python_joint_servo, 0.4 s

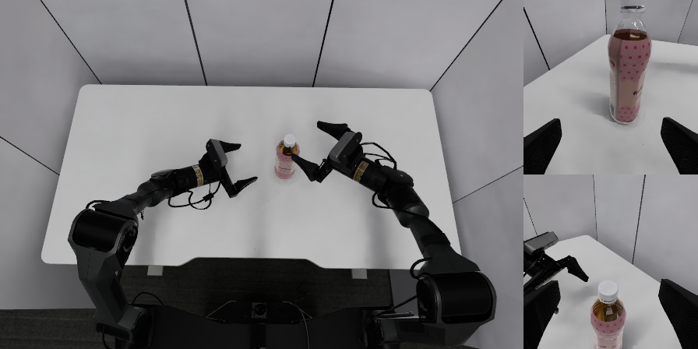R joints 5 95 -54 -75 -49 52, 406 -114 268, 58 79 -21, 81 -59 1, 99. L joints -14 115 -57 69 -48 -34, 407 47 127, 42 -83 -37, -90 -44 -2, 99. Camera 40 -7 1014, 35 1 -94, 2 -100 0
right.servo_j([0.089, 1.662, -0.945, -1.313, -0.849, 0.913])
right.gripper.move(0.099)
left.servo_j([-0.248, 2.000, -0.995, 1.198, -0.844, -0.590])
left.gripper.move(0.099)

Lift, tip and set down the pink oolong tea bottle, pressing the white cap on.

right.servo_j([0.086, 1.719, -1.024, -1.381, -0.898, 0.963])
left.servo_j([-0.249, 2.064, -1.076, 1.261, -0.891, -0.635])
